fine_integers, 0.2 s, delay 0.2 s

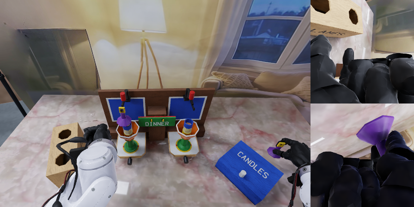R 470 -499 112, 67 58 -47, -64 77 4, 10, tips -8 -138 176, -8 -163 177, -18 -134 104, -4 -136 98, 14 -135 95. L 392 237 203, -1 59 -81, 100 -3 -3, 28, tips 9 134 195, 10 173 183, 1 131 108, 14 131 99, 30 132 94. Camera 84 -9 723, 71 2 -70, 3 -100 0
46979,-49878,11224,-6925,19776,4643,1021,-785,-13768,17601,-849,-16261,17749,-1785,-13400,10413,-404,-13601,9794,1361,-13458,9517,39187,23657,20334,-18833,-18195,-5882,2786,910,13406,19485,997,17298,18296,84,13063,10816,1393,13091,9867,3022,13155,9391

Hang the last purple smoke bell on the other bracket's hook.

46978,-43151,15206,-7379,19874,4975,0,-808,-13789,17591,-851,-16269,17754,-1787,-13401,10411,-405,-13602,9793,1359,-13458,9514,39192,23666,20340,-18846,-18195,-5891,3003,948,13380,19486,1016,17268,18281,84,13063,10816,1392,13091,9865,3022,13155,9391
